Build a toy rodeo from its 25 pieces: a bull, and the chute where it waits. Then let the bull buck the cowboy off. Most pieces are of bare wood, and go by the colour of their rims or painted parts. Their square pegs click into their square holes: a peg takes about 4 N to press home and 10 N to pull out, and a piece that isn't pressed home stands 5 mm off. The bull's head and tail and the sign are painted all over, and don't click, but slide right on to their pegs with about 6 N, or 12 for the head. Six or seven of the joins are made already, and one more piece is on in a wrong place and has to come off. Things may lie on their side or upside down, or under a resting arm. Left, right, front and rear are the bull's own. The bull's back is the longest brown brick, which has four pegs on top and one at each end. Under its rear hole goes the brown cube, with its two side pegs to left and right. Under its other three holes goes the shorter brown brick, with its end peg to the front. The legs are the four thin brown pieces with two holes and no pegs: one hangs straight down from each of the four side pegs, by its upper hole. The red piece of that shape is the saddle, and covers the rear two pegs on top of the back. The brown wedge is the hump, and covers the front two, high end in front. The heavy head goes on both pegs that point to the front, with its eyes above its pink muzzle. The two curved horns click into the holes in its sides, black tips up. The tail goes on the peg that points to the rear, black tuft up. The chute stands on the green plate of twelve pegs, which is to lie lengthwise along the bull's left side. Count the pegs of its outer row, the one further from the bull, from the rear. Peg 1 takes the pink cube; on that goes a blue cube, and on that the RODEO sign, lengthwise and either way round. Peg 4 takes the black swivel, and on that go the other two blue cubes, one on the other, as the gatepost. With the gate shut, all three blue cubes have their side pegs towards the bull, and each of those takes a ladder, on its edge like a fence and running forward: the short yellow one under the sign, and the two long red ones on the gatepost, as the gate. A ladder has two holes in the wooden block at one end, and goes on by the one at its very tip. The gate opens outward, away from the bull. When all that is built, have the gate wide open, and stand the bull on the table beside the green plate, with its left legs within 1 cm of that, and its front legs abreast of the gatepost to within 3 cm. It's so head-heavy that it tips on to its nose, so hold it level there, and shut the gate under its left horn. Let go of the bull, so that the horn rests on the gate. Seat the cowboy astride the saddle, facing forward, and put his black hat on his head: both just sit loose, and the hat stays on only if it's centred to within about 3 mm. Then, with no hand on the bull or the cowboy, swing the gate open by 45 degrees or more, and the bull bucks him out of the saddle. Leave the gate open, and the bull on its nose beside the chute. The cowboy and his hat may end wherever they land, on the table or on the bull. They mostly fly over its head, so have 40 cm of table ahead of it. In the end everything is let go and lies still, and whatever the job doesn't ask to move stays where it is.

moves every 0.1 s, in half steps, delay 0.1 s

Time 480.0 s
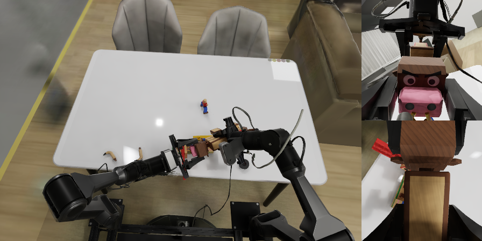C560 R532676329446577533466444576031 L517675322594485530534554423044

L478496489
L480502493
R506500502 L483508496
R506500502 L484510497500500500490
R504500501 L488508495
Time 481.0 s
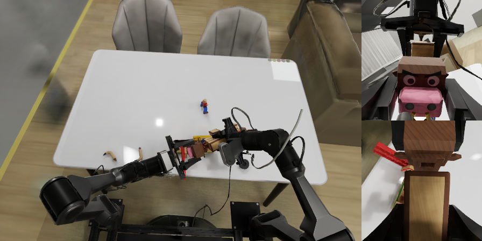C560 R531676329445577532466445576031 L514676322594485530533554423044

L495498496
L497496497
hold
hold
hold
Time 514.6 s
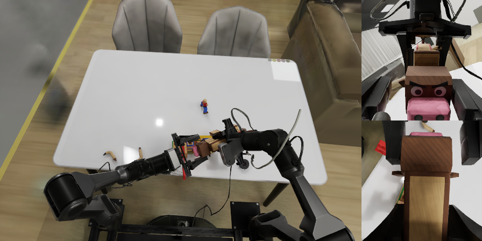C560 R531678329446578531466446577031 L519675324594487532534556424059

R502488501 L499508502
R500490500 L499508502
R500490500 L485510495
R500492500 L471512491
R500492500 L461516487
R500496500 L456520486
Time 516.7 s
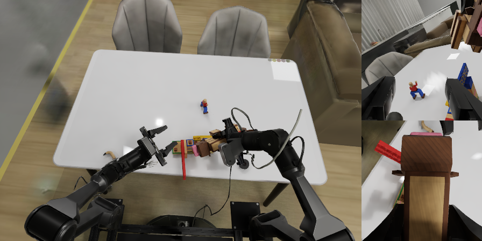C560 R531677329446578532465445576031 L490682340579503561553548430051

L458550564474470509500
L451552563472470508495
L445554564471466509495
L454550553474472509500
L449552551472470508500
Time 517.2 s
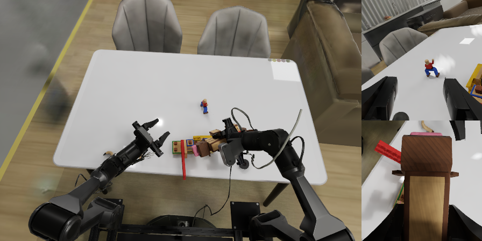C560 R531677329446578532465445576031 L481687352565514575565541436046

L440556554471468506500
L451550542474474506500
L445552542472470505500
L438556542469468505500
L449550532474474506500
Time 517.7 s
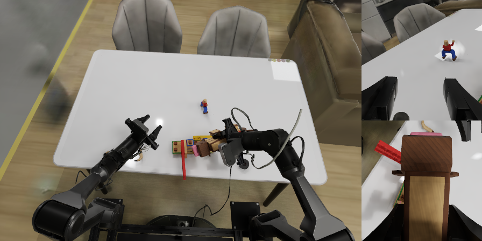C560 R531677329446578532465445576031 L472693360550526583576534444046

L443552530472472505494
L436556532469468505494
L424562533465462504495
L418564527462460504500
L419564520461462503500
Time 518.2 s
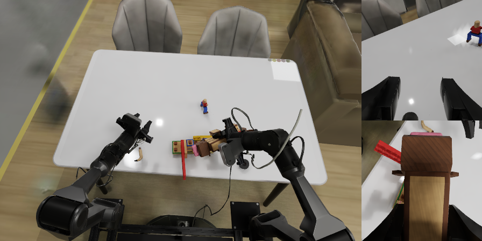C560 R531677329446578532466445576031 L459699366531540586587526457040

L420564513461462503500
L421564506460462500500
L423566500460464500500
L427564493459464499500
L428562488459464499500
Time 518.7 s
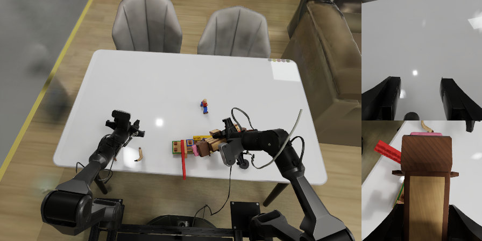C560 R531677329446578532466445576031 L445706369509557581596516478039

L430562480459464499500
L431562475457464498500
L435560468459464496500
L439558463457466495500
L443558456456466493500
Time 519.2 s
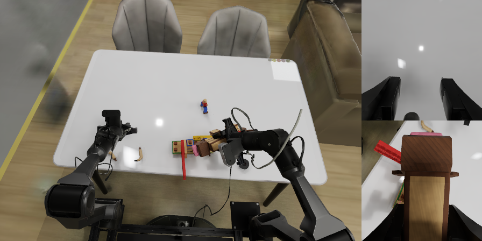C560 R531677329446578532466445576031 L433713367494573568600507501039

L445556453456468493500
L451554447453468494500
L456552444453468491500
L461550438453468491500
L465550433451468490500
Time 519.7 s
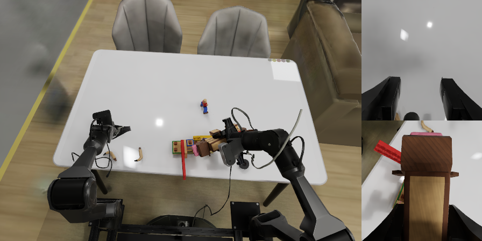C560 R531677329446578532466445576031 L424719360488587547597499526039

L471548430449470488500
L475544425449470485500
L480540422449470485500
L484536420448472484500
L491532431457482489500
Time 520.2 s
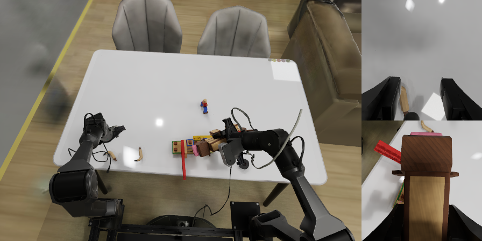C560 R531677329446578532466445576031 L420722354491596528589495545039

L495530432459484489500
L498528432459484489500
L496528431458484488500
L497526436461490490500
L500530442466494494500
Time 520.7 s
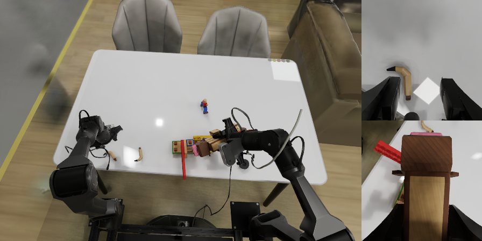C560 R531677329446578532466445576031 L420723349496599515582494557039

L502534446470498495500
L502538446470498495500
L500540445470498495500
L500538445471498496500
L502534446473500498500
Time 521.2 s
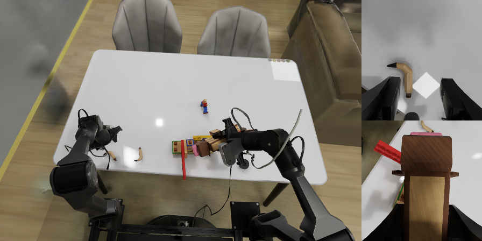C560 R531677329446578532466445576031 L420725348499599511580494560039

L503528447473502498500
L502526449473502498500
L502526449473502498500
L502524449474502499500
L501520453477502499500
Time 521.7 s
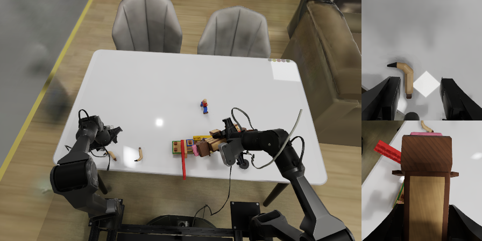C560 R531677329446578532466445576031 L420728346499600508579495561039

L501514462482502500500
L500508476487502500500
L499502486494502500500
L498500493
hold
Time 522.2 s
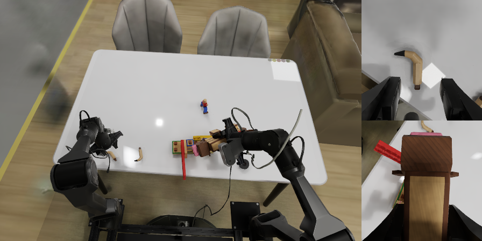C560 R531677329446578532466445576031 L420729342500600501580500561039

hold
hold
hold
L500518497500498500500
L498534493
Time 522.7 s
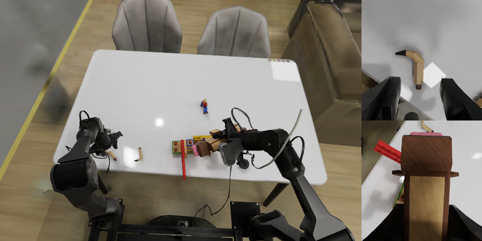C560 R531677329446578532466445576031 L420729342500600500580500560039

L498534496500496500500
L497534503
L499530507
L499530507
L499520507
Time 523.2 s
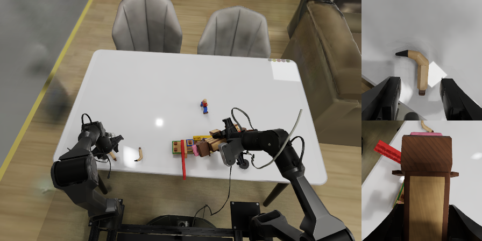C560 R531677329446578532466445576031 L420736340500600499579501561039

L499518507
L499518507
L500520506
L500522506
L500520506
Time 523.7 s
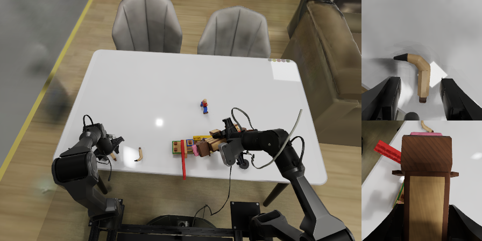C560 R531677329446578532466445576031 L420739340500600499579501561039

L500514506
L502508507
L500504506
L500504506
L500504506503500500460
